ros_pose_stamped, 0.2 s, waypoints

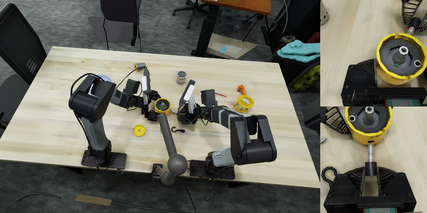R 267 -90 28, 29 61 -74, 94 -34 8, 22. L 297 6 27, 15 -85 -50, -99 -17 0, 84. Camera -170 -8 846, 50 3 -87, 9 -100 2
right_pose: {position: {x: 0.2666, y: -0.0902, z: 0.0279}, orientation: {x: -0.755, y: -0.546, z: -0.319, w: 0.175}}
right_gripper: {position: 0.0218}
left_pose: {position: {x: 0.2969, y: 0.0064, z: 0.0274}, orientation: {x: 0.661, y: -0.560, z: 0.382, w: 0.321}}
left_gripper: {position: 0.0838}

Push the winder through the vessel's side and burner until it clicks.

right_pose: {position: {x: 0.2751, y: -0.0913, z: 0.0301}, orientation: {x: -0.735, y: -0.574, z: -0.318, w: 0.171}}
right_gripper: {position: 0.0164}
left_pose: {position: {x: 0.2963, y: 0.0056, z: 0.0282}, orientation: {x: 0.658, y: -0.561, z: 0.383, w: 0.325}}
left_gripper: {position: 0.0756}
